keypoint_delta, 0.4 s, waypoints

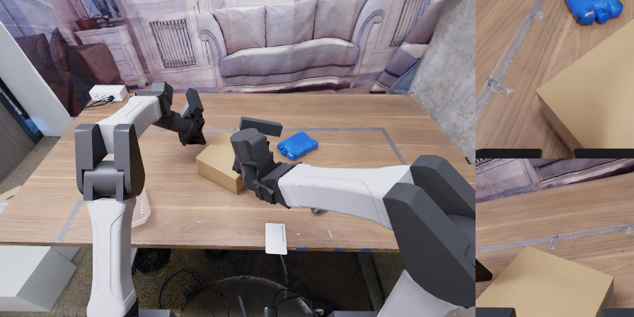R 11 495 474, -9 36 93, 97 22 1, 16. L -123 552 603, 73 61 29, 31 8 -95, 0. Camera 622, -1 72 69, 100 1 0

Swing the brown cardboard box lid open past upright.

R495528508548506505539500494 L505476484472526511481515510
